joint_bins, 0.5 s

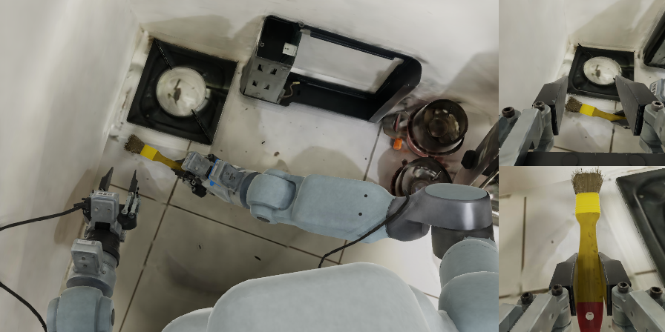R joints -36 74 -55 67 40 -7 8, 395 160 59, 42 64 -65, 83 -56 -1, 18. L joints 111 -66 -38 -125 -18 16 7, 348 239 292, 84 -22 -50, -25 -97 0, 42. Camera 106 40 1459, 19 -3 -98, -15 -99 0

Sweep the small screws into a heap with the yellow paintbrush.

200 105 75 186 221 38 160 0 128 128 128 128 128 128 128 107
